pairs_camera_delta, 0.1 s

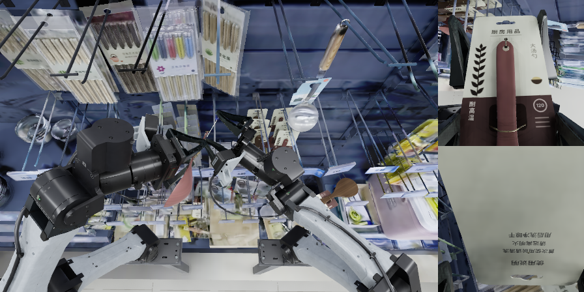R -14 -39 608, -80 -59 10, 39 -64 -66, 95. L -54 16 520, 75 -20 63, 42 -60 -68, 70. Camera 1707, -1 -49 -87

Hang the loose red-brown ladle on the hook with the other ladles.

R: position x=+0 y=-5 z=-14 rotation rx=+2.0 ry=-0.7 rz=+0.9 grip=+1 | L: grip=-5
